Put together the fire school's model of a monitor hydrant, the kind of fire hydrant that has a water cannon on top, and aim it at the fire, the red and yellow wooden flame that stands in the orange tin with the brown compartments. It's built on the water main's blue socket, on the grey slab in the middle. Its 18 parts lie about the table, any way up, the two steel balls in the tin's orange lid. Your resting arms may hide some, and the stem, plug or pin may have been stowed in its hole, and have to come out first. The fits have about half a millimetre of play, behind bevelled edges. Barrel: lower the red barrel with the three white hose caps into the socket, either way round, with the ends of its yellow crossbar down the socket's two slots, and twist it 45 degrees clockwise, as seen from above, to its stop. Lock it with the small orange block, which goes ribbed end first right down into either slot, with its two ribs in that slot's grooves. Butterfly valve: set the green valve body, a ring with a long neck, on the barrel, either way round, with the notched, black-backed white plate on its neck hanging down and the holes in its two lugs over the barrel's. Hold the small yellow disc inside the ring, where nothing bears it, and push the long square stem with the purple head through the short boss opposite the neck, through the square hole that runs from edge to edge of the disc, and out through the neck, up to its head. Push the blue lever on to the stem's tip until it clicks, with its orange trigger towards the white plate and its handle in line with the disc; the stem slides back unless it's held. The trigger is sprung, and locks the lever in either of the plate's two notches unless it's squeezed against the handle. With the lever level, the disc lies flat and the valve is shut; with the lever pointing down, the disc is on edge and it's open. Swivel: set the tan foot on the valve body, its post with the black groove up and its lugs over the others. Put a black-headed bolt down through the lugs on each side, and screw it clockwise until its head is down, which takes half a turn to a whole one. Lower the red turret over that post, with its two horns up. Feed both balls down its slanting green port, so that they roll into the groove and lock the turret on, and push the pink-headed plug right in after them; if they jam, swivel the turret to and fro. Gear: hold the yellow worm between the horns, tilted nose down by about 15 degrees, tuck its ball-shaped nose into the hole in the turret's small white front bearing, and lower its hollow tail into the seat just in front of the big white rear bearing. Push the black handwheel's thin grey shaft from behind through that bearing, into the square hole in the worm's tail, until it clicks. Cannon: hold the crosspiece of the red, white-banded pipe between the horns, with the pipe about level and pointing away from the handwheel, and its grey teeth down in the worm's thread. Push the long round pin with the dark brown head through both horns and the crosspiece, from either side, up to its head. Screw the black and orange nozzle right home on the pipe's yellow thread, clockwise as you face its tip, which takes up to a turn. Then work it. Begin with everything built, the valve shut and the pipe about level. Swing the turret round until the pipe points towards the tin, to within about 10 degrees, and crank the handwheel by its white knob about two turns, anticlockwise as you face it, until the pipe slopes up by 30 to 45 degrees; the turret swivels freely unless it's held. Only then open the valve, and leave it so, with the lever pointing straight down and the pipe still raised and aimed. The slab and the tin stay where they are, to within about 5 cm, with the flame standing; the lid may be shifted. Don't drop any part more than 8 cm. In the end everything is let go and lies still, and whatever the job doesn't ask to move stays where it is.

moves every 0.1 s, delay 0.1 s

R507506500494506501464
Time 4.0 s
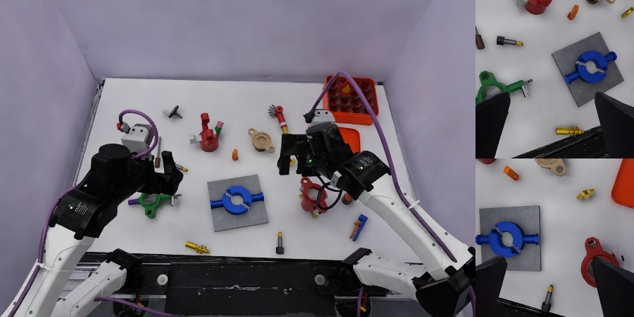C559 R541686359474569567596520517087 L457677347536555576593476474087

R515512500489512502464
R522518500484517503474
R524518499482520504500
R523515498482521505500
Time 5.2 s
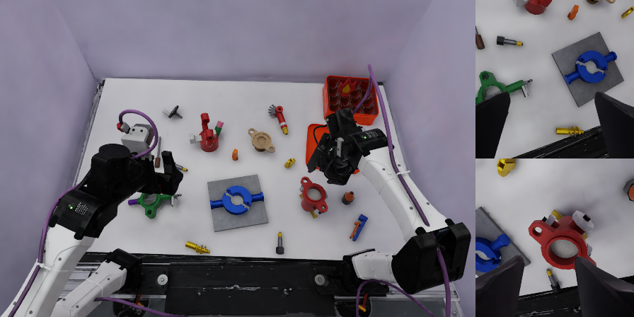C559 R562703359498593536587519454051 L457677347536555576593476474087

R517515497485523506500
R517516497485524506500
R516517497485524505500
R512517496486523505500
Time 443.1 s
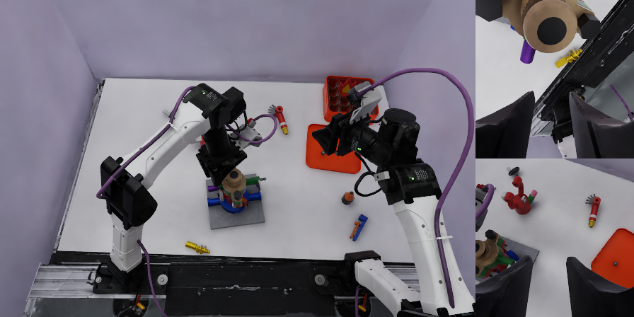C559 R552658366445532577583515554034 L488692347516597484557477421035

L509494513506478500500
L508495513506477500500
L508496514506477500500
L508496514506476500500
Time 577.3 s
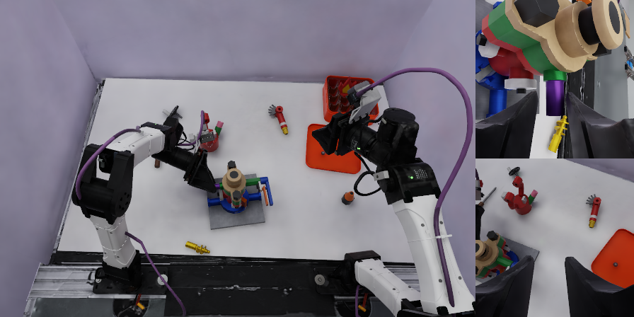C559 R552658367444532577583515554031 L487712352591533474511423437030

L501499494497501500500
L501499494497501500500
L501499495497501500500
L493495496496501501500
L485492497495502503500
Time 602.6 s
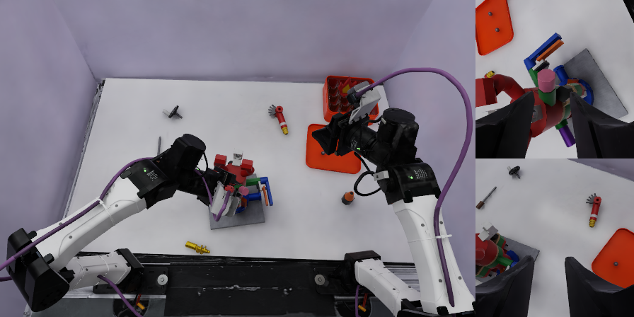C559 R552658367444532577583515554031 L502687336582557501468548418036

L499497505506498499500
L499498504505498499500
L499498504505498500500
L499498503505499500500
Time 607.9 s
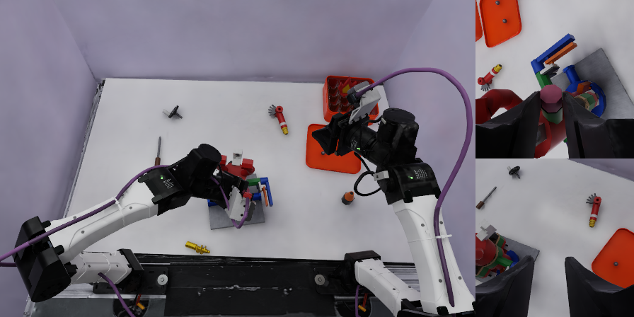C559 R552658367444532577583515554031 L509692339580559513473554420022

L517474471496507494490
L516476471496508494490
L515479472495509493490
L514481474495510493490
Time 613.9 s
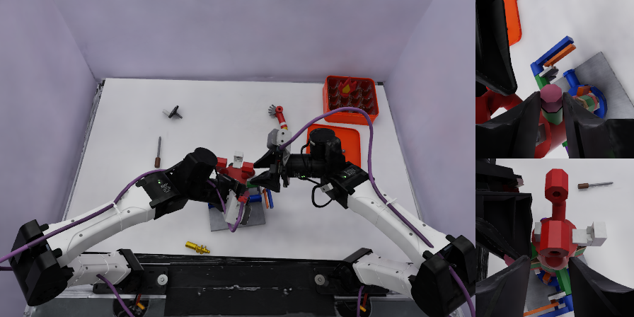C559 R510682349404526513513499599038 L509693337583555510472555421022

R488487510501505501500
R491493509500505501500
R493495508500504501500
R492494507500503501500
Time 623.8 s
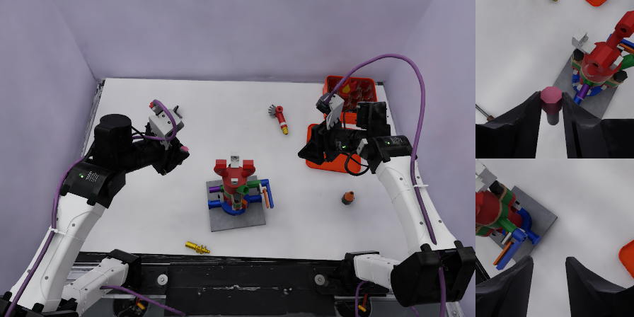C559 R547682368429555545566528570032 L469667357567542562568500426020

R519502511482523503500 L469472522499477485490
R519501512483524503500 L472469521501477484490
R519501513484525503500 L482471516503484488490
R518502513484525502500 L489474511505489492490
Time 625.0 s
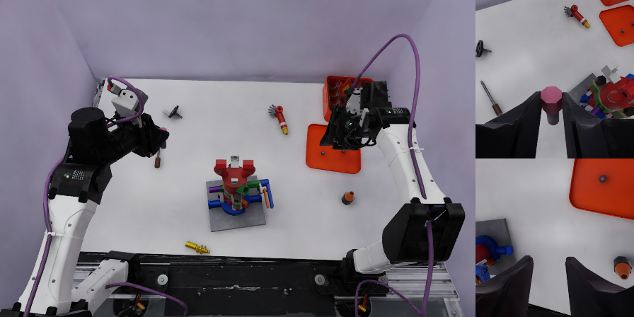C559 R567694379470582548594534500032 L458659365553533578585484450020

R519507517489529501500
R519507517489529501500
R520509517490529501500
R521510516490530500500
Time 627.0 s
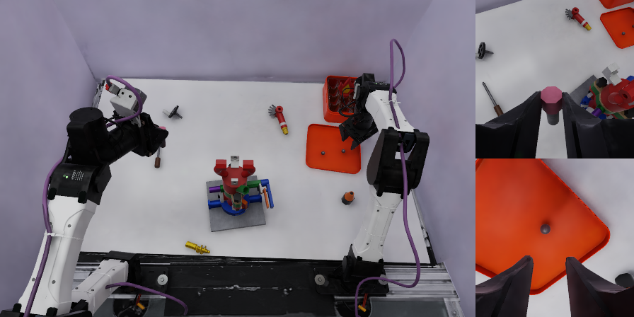C559 R596726400522597513556499417032 L457658365552532579585484450020

R500510504502505502500
R500512502501504502500
R500512502501504502500
R499509501501504502500
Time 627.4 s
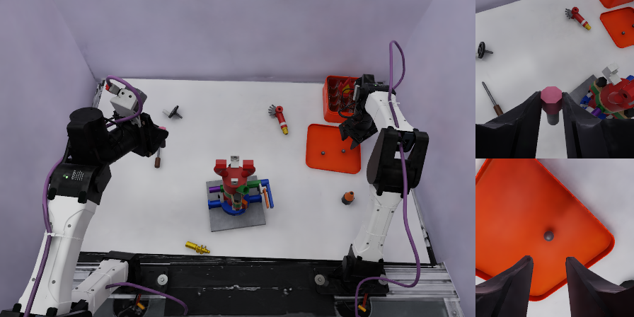C559 R596728402522596515556500417032 L457658365552532579585484450020

R499506501501504503500
R499503501501504503500
R499503500501504503500
R498503500500504503500
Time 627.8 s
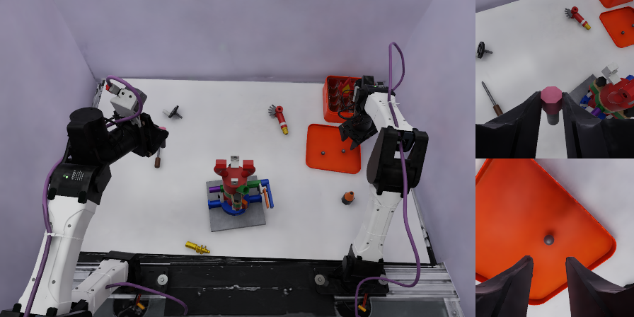C559 R597729402522596515556500417032 L457658365552532579585484450020

R497503500501504503500
R497503500500504502500
R497502500500503502500
R497500500
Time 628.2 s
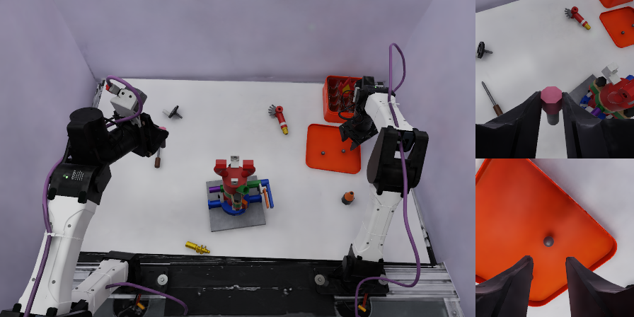C559 R597729402522596514554500416032 L457658365552532579585484450020

R497500500
R498499500
hold
hold
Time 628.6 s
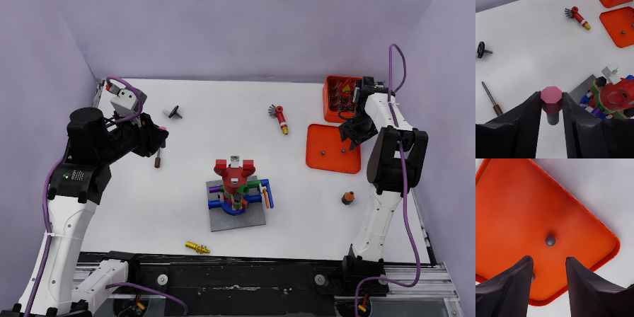C559 R596730402521597514552501415032 L457658365552532579585484450020

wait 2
R500506502501499500500
R499512505502499500500
R499513505
R499516503
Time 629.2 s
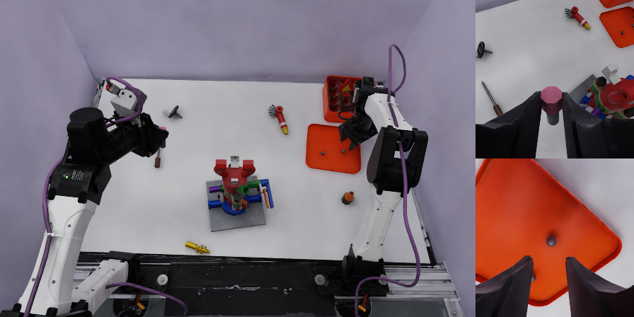C559 R596731402521597515552502415032 L457658365552532579585484450019

R499516502
R499515501
R499513502
R499512501
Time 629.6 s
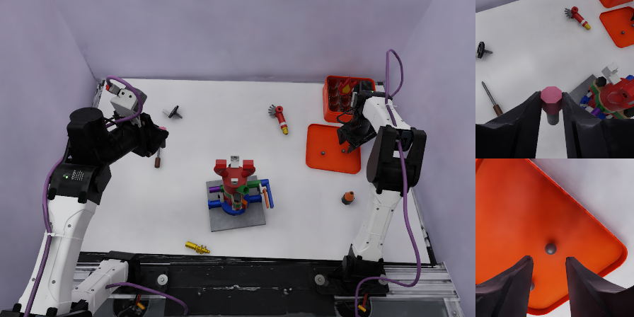C559 R596735402520597514552501415032 L457658365552532579585484450019

R499512501501499500500
R498512499
R498511499500499500500
R498509500
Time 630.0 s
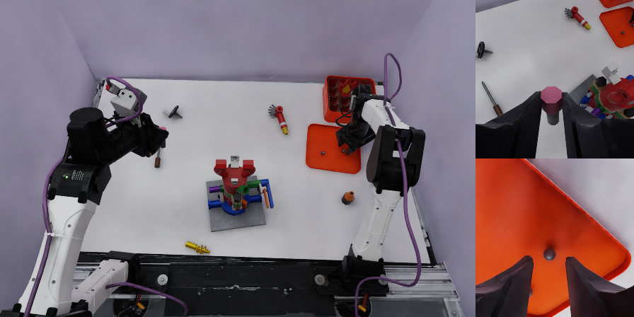C559 R596737401520597514552502415032 L457658365552532579585484450019

R499506501
R499504501
R499503501
R499503501
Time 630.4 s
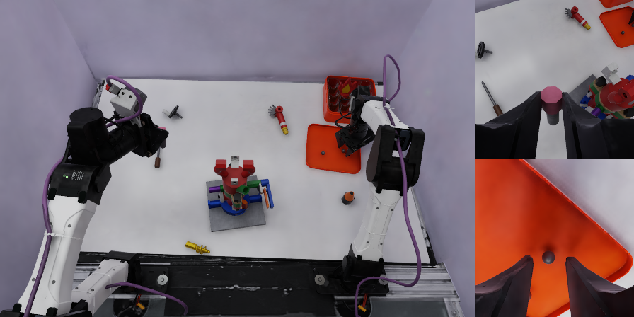C559 R596739401520597514552501415032 L457658365552532579585484450019

R499503500
R500502500
hold
hold
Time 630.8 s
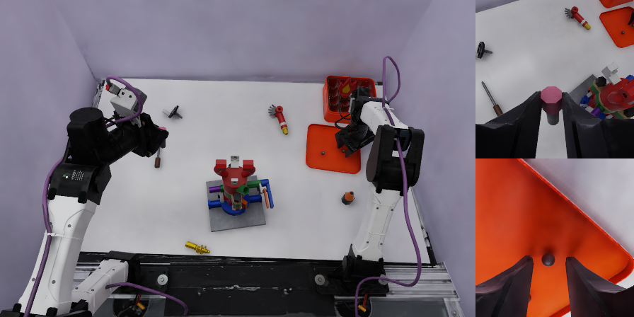C559 R596739401520597514552502415032 L457658365552532579585484450019

hold
R500499500500500500467
R500500500499500500467
R500500500499500500479
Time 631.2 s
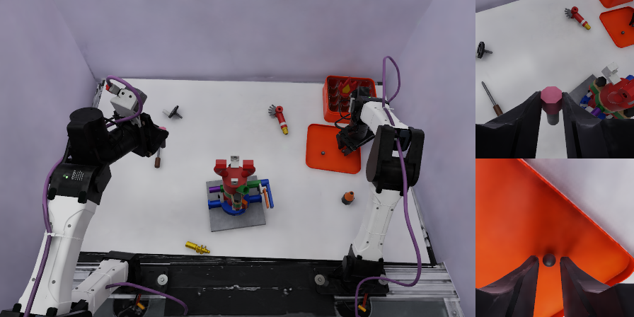C559 R596739401520597515552502415017 L457658365552532579585484450019

R500499500500500500488
R500499500499500500488
R500499500499500500488
R500491500
R501482500
R501468500
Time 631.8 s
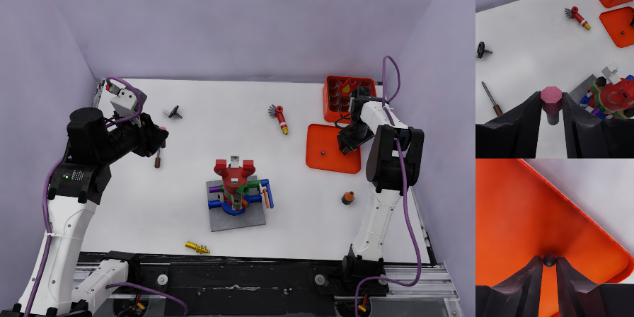C559 R596739401520597514552501415013 L457658365552532579585484450019

R501457501
R500464500
R500473498
R499483496
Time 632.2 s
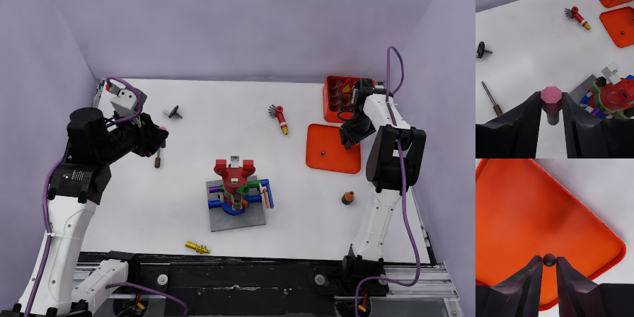C559 R596732403520597513552501415013 L457658365552532579585484450019

R500484497
R500484500503500499490
R501484502504500499490
R501484503504500499490
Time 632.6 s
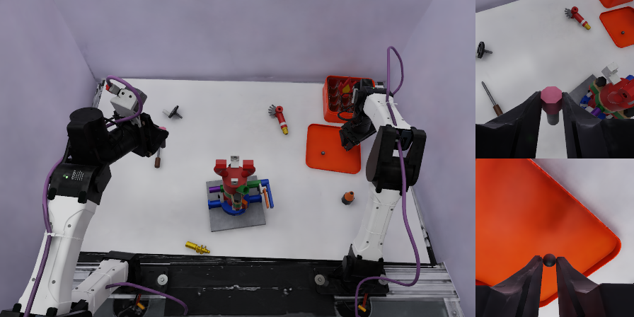C559 R596732401520597511552499415013 L457658365552532579585484450019

R501485503504500499490
R501490502503500499490
R501495502
hold
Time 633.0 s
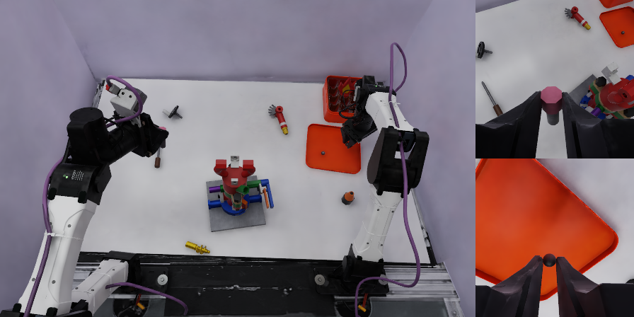C559 R596728401520597514552501415013 L457658365552532579585484450019

R501503500
R500503500
R501503500
R501503500
R501502500
R501502501
R501502500
R500502500
R500502500
R495493496503499500490
R491484493506498501490
R478475482509496503490
R467464475513494504490
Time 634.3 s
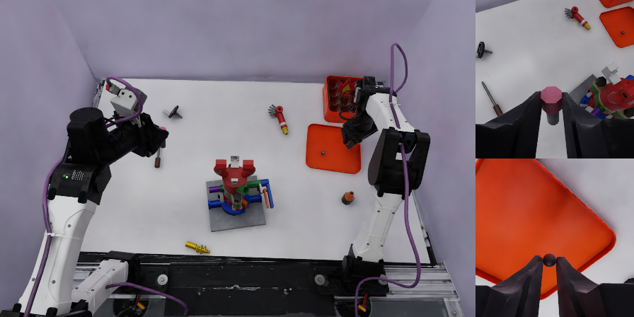C559 R596727400521597515553502415013 L457658365552532579585484450019

R459464473515493506490
R456468476515493507490
R458476479513494508490
R459484479511495509490
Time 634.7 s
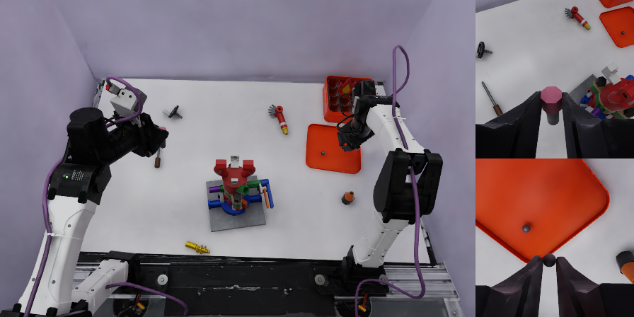C559 R587715390518594529558514420013 L457658365552532579585484450019

R458486477509496510490
R458485476509496510490
R457483476510496511490
R457484475509495511490
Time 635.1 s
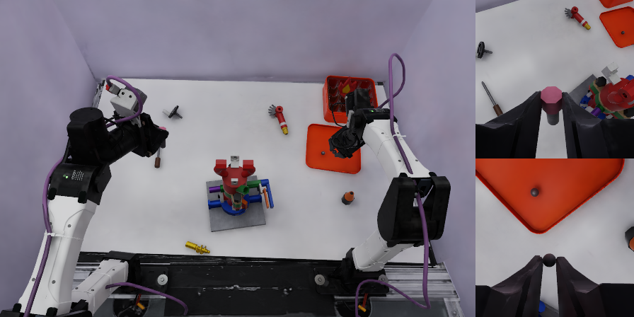C559 R576710382511592538561524425013 L457658365552532579585484450019

R457486475509495512490
R457487475508495512490
R457489474507495513490
R457488474506496513490
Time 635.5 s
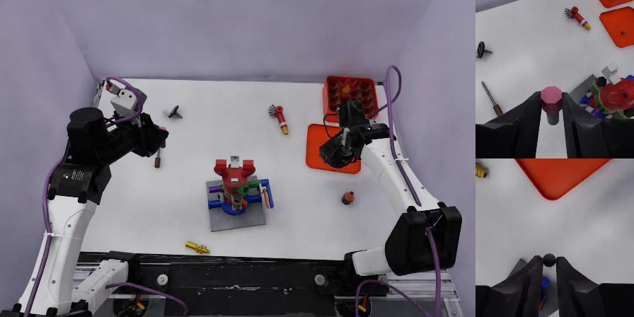C559 R566704373502588547563535431013 L457658365552532579585484450019

R457488474506496514490
R456489473505495514490
R457490473504495514490
R456490473503495514490
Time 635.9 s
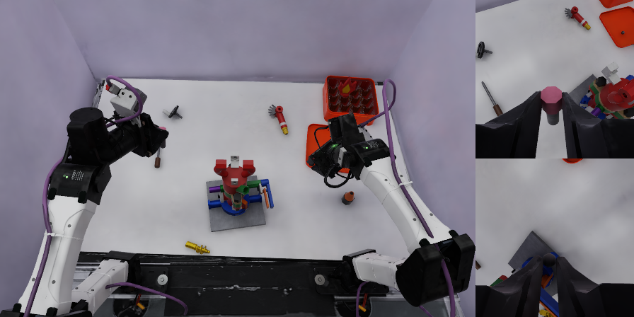C559 R555699364491584553563546438013 L457658365552532579585484450019

R456491473503495514490
R456492472502495515490
R457492473502495515490
R457491474502495515490
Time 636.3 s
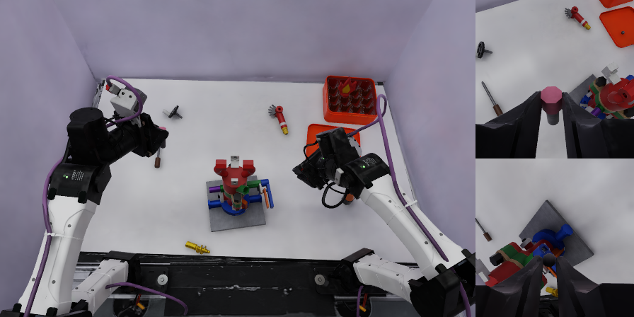C559 R543695355478580556562556445013 L457658365552532579585484450019

R457491475502495515490
R456492476501495515490
R457493478501496516490
R460494482500496515490
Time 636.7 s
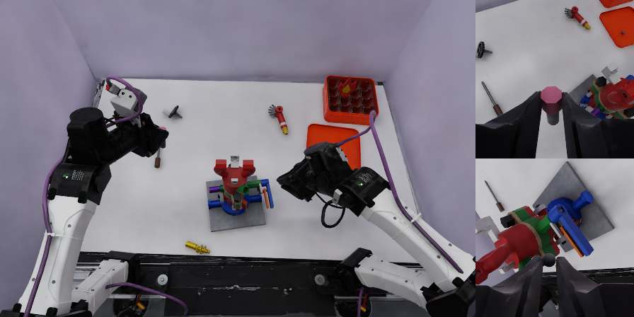C559 R531692346464575556559565452013 L457658365552532579585484450019

R463494487501497515490
R467492492501497514490
R470493495501497513490
R474493497501498512490
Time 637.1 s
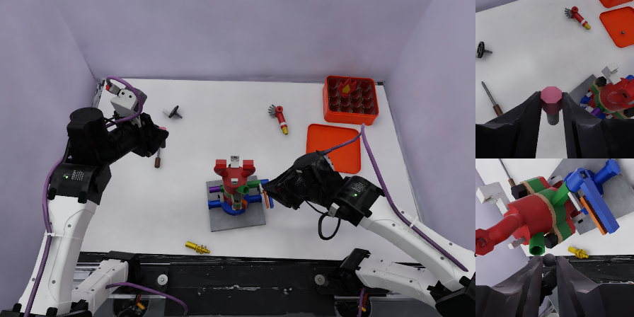C559 R522690341453570554554571455013 L457658365552532579585484450019

R476495497501497510490
R480497497500497508490
R483501498500497506490
R486506498499497505490
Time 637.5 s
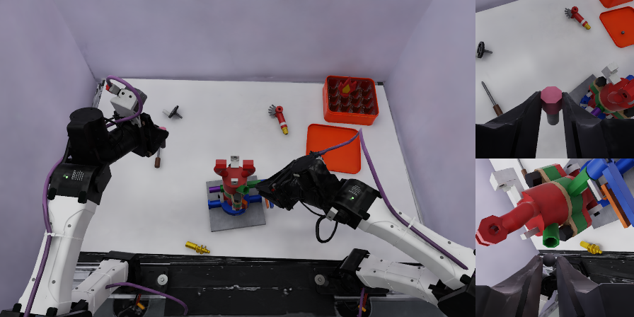C559 R517687340448565555549576457013 L457658365552532579585484450019

R486511497498497504490
R486513497497497504490
R485512496497496504490
R486509497497496503490
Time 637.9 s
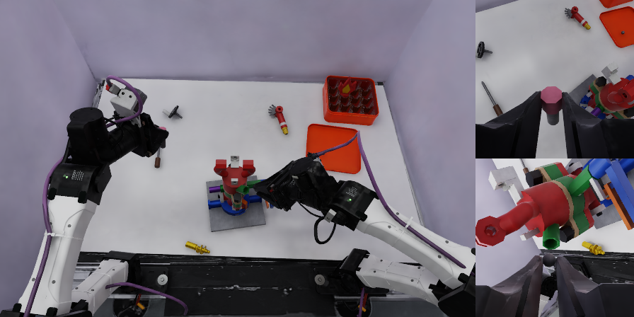C559 R516689340447564555548577457013 L457658365552532579585484450019

R488507496497496503490
R489505496498497503490
R490505496498497503490
R490505496498497503490
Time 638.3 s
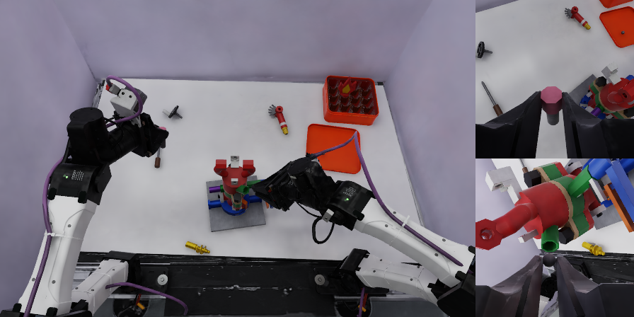C559 R515690341446564555548577457013 L457658365552532579585484450019

R491505496498497502490
R492505497498497502490
R494503498
R497501499
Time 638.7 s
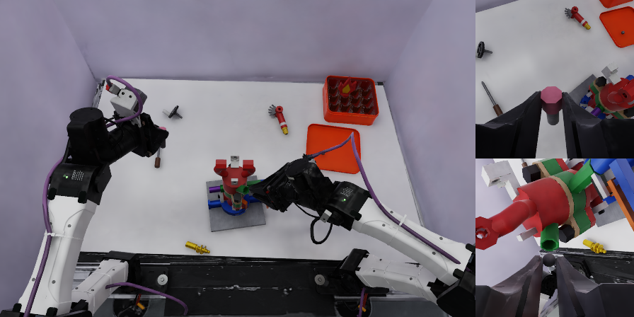C559 R513691340444564553547577457013 L457658365552532579585484450019

hold
hold
hold
hold
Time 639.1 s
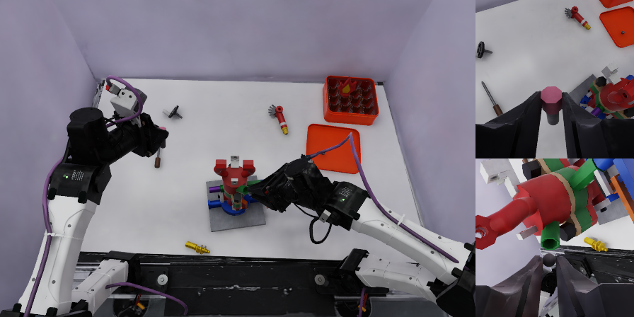C559 R512691340443563552547577457013 L457658365552532579585484450019

R498501503
R495502504
R495502504
R495501505
R495500505
R495500505
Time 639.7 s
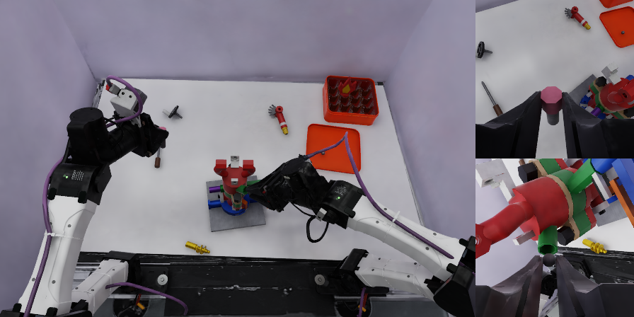C559 R511693340443565551548576456013 L457658365552532579585484450019

R496502505
R496504504
R498504503
R499504503
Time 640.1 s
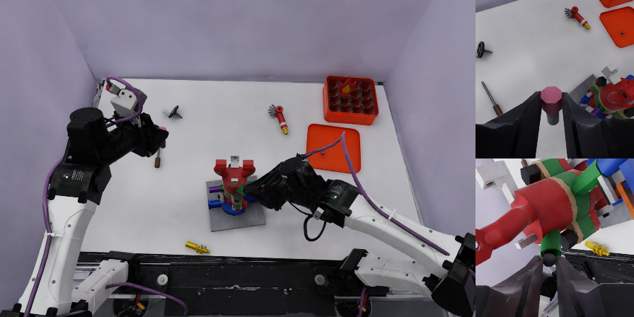C559 R510694341443564552547577457013 L457658365552532579585484450019

R500501502
hold
hold
hold
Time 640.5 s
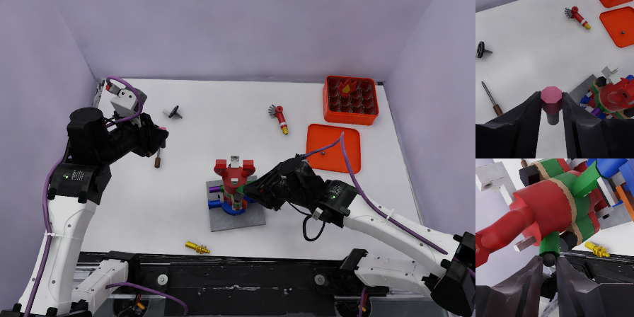C559 R510694342443564552547577457013 L457658365552532579585484450019

hold
R500501501500501499514
R500501501500501499505
hold
R500500500500500500495
hold
